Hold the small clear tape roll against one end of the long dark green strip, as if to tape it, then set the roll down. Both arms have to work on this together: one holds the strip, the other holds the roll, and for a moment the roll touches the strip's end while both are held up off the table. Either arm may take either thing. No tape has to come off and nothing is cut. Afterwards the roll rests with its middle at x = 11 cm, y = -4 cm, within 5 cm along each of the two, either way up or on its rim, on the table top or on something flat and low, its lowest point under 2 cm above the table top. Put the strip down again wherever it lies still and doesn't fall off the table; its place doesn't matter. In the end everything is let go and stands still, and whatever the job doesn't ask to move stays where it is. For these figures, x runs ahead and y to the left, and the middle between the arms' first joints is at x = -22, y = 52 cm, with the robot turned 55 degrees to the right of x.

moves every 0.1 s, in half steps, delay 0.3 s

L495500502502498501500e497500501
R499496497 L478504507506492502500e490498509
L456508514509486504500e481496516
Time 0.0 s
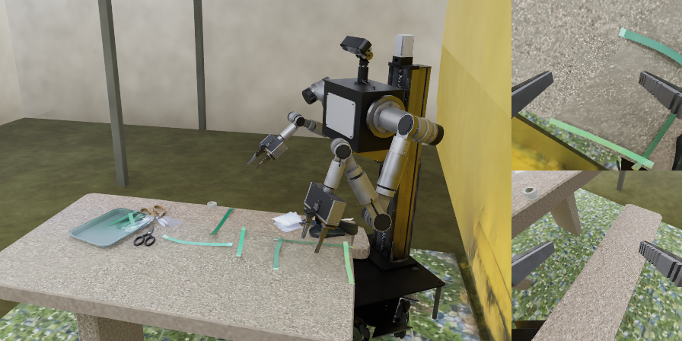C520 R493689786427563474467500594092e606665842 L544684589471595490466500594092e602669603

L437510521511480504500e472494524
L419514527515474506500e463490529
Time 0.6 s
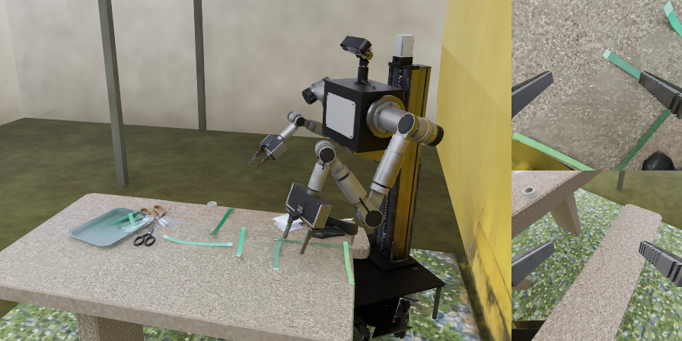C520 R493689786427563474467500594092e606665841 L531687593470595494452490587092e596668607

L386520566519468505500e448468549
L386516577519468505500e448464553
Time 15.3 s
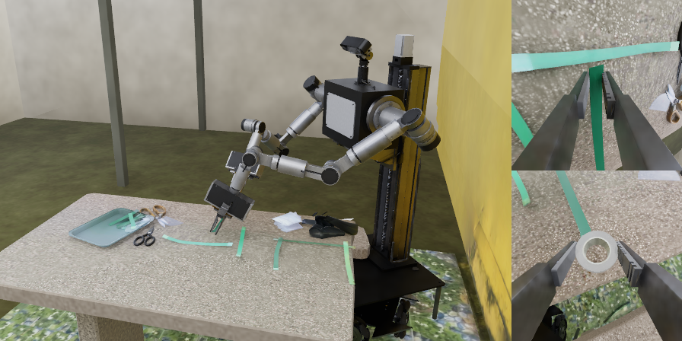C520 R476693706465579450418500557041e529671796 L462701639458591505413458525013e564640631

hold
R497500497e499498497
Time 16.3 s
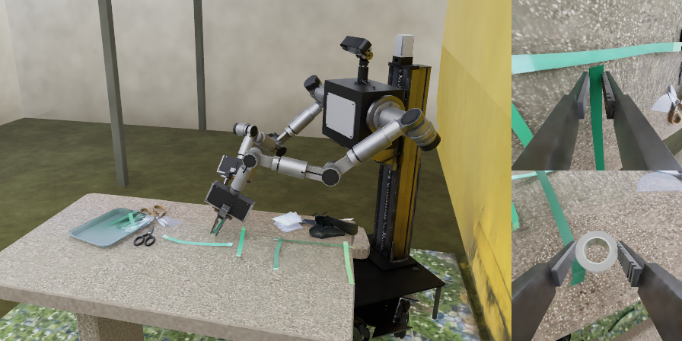C520 R466695695465578449421504561041e525666788 L463701639458591505413458525013e565641631

R453514444502506501500e484460447
R460514453504506501500e487460450
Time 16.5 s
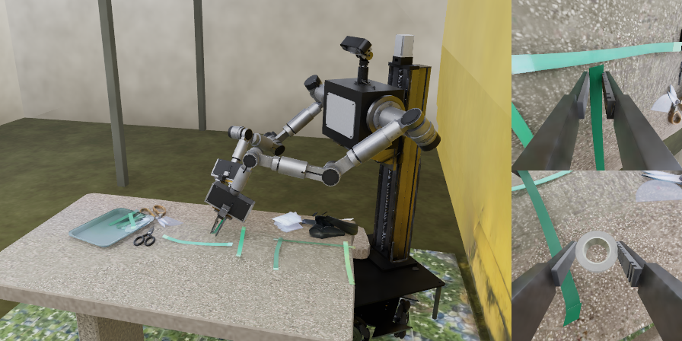C520 R460697689463578450423504563041e523663782 L463701639458591505413458525013e565641631

R467512462503504503500e491466460
R474510471503504503500e493472467
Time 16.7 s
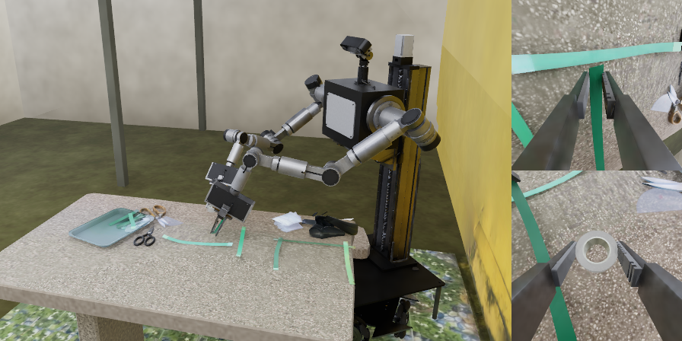C520 R454698683462579451424504565041e521659777 L463701639458591505413458525013e565641631

R482508480e496478477
R490502486e499488487
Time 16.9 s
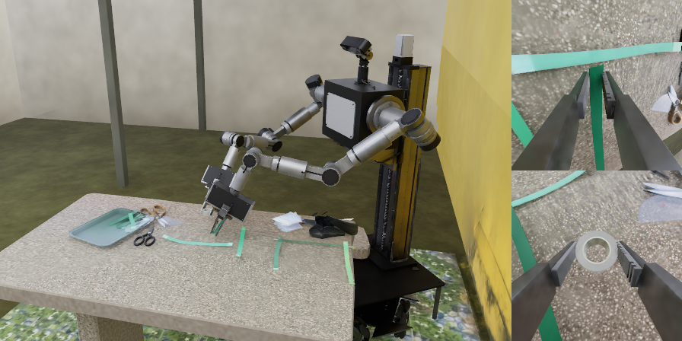C520 R450700678460579453426502567041e520655771 L463701639458591505413458525013e565641631

R498502495e500496496
hold
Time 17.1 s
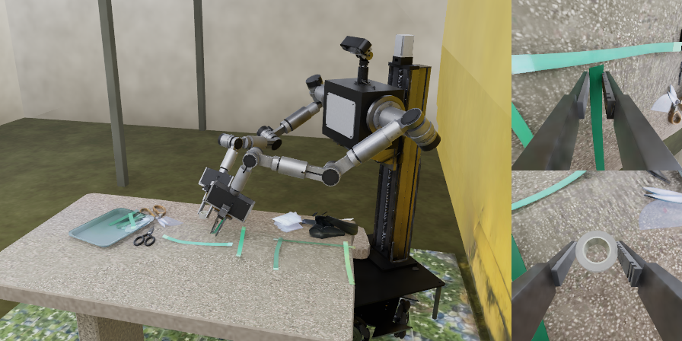C520 R448701675459579454427501568041e519652768 L463701639458591505413458525013e565641631

hold
hold
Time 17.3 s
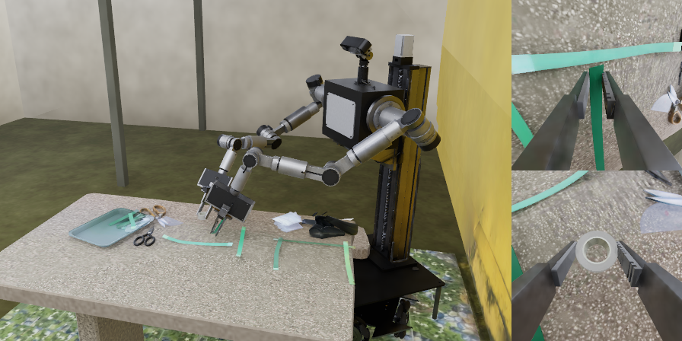C520 R447702674459579455427501568041e519651767 L463701639458591505413458525013e565641631

hold
R500506500 L502504507
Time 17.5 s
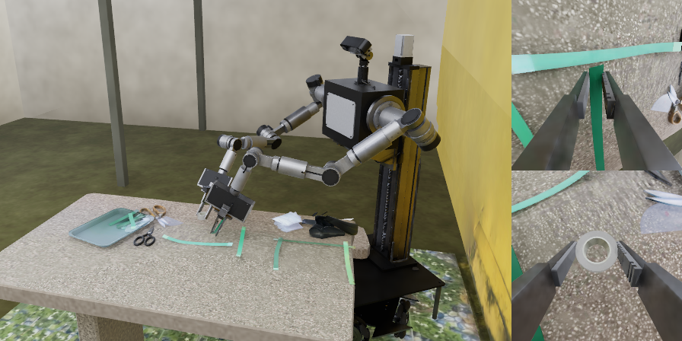C520 R447702674459579455427501568041e519651767 L463701639458591505413458525013e565641631

R500512500 L503506516
R500508500 L502506511
R500508500 L505506510
R500510500 L504506512
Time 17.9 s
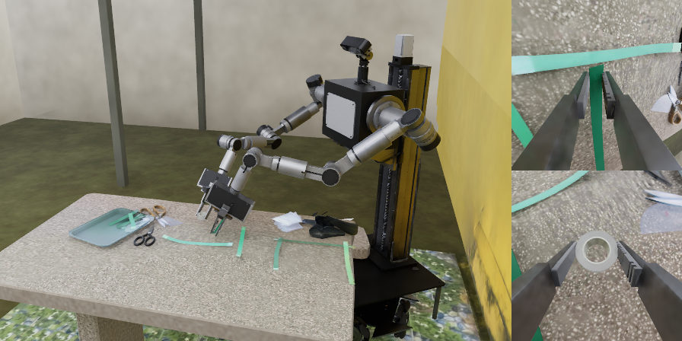C520 R447702674458579455427501568041e519651767 L463701639458591505413458525013e565641631

R502510501e514506492 L503506514
R502510501e514506490 L502506511
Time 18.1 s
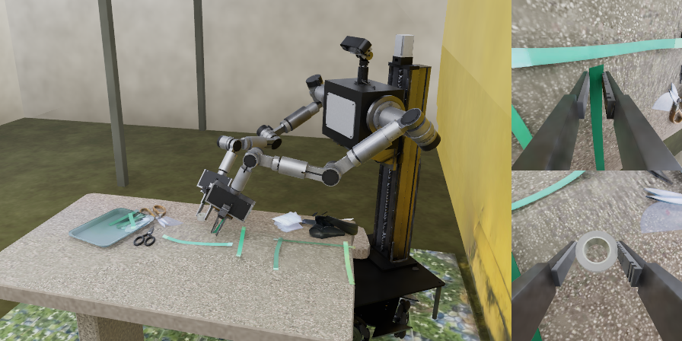C520 R446703674458579455427501568041e519651767 L463702641458591505413458525013e565642632

R500510500 L503506510
R500508500 L503506510
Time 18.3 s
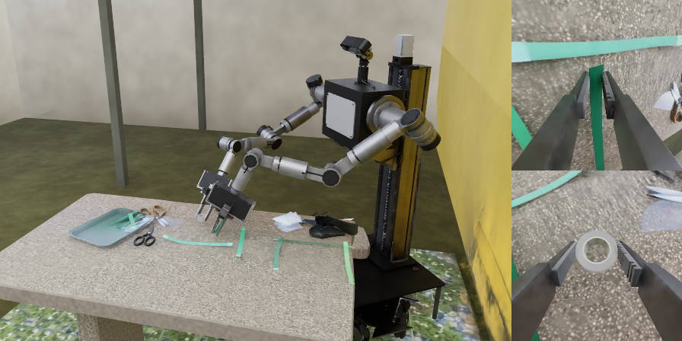C520 R446704674458579455427500568041e519651767 L463702642458591505413458525013e565642633

R500506500 L503506510
R500506500 L502506507
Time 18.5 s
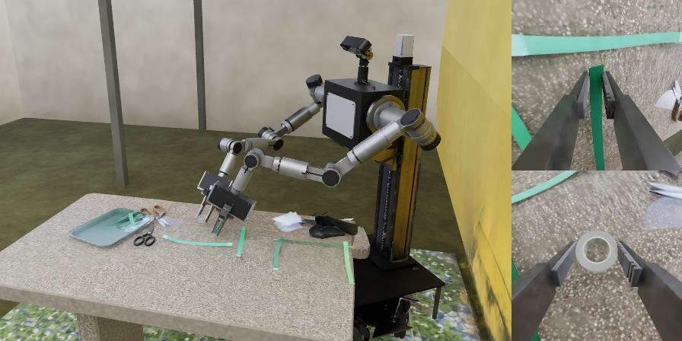C520 R447705674459579455426500568041e521652766 L464703643458591505413458525013e566643634

R500506500 L502506505
R500506500 L500506504
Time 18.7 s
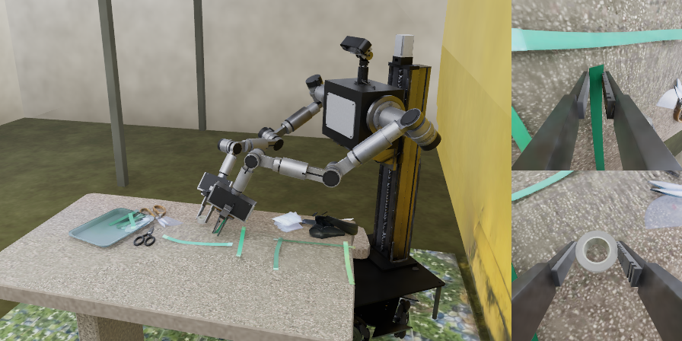C520 R447706674458579455427500568041e521652766 L464704644458591505413458525013e566643634

R502506501 L500506504
R502504501e512504492 L500504504
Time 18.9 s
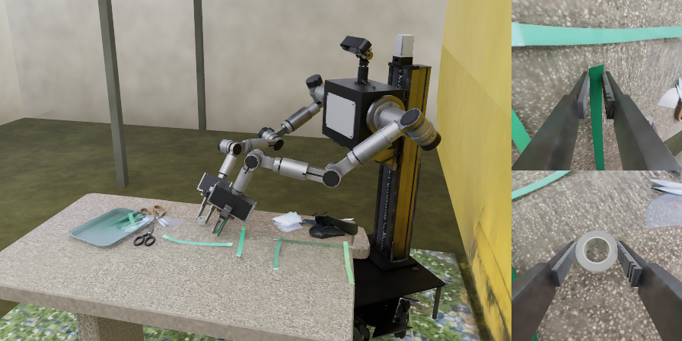C520 R447706674458579455427500568041e521652766 L464704645458591505413458525013e566643634

R500504500e512502490 L500504504
R501504498 L501504503
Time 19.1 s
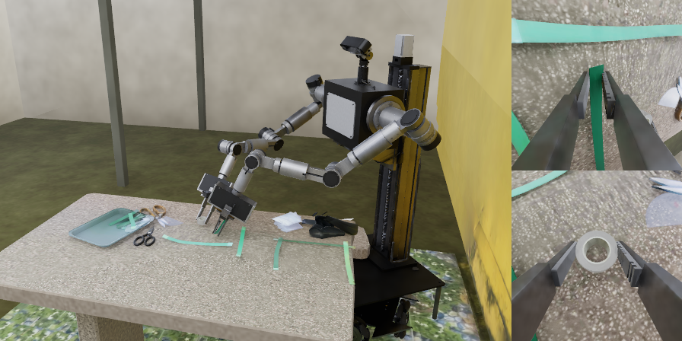C520 R447707674458579455427500568041e521652766 L464705645458591505413458525013e566644635

L502504501
R500502500 L500506500
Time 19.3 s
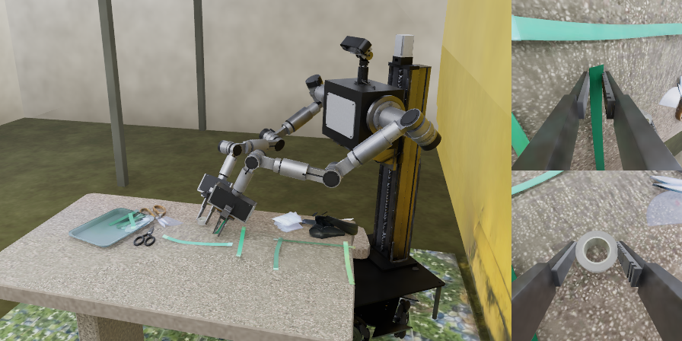C520 R447707674459579455426500568041e522653765 L464705646458591505413458525013e566644635

R500504500 L500506500
R500504500 L499504502
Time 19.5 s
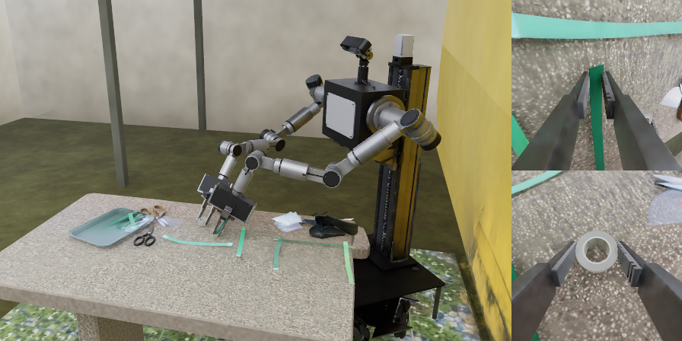C520 R447708674459579455426500568041e523653765 L464706646458591505413458525013e567644635

R500504500 L499504502
R500504500 L502504501
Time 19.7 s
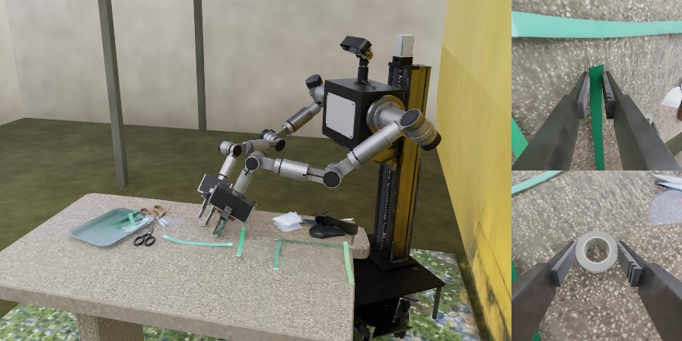C520 R447708674459579455427500568041e523653765 L464706646458591505413458525013e567644635

R500504500 L502504501
R500504500 L500506500
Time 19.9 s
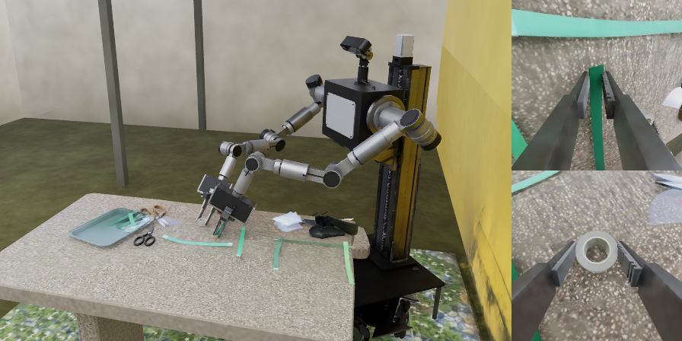C520 R447708674459579455427500568041e523653765 L464707646458591505413458525013e567644635

R502504501e511502493 L499506502
Re512502492
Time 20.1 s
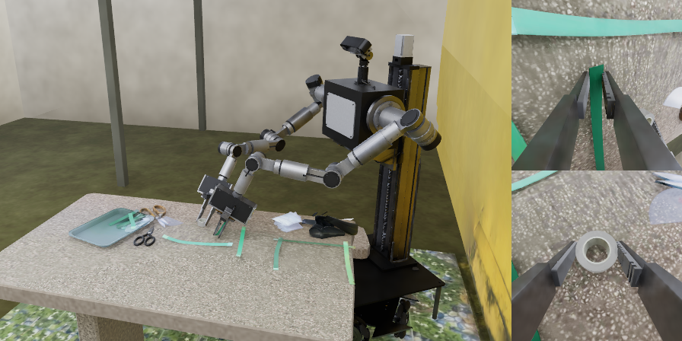C520 R447709674458579455427500568041e523653765 L464707646458591505413458525013e567644635

hold
hold
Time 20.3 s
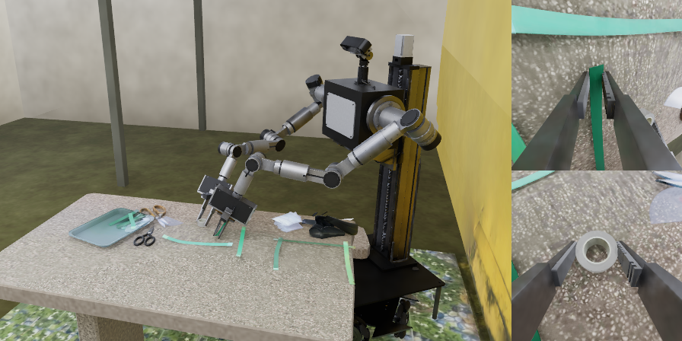C520 R447709674458579455427500568041e523653765 L464708646458591505413458525013e567645635

hold
hold
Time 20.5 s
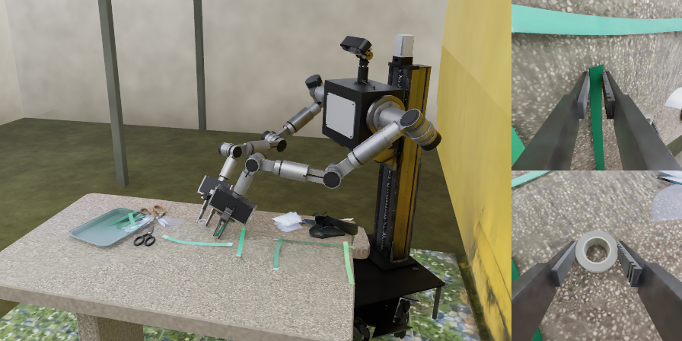C520 R447709674459579455427500568041e524653764 L464708647458591505413458525013e567645635

R500500500500500500519 L500500500500500500514
R498500499500500500519 L500500500500500500513
R500500500500500500512 L500500500500500500507
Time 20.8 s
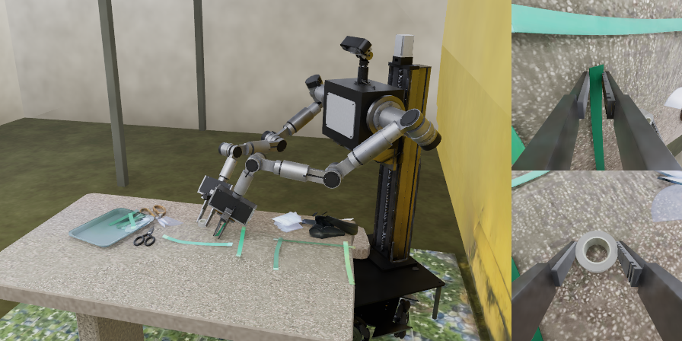C520 R447709674459579455426500568041e524653764 L464708647458591505413458525013e567645635

hold
hold
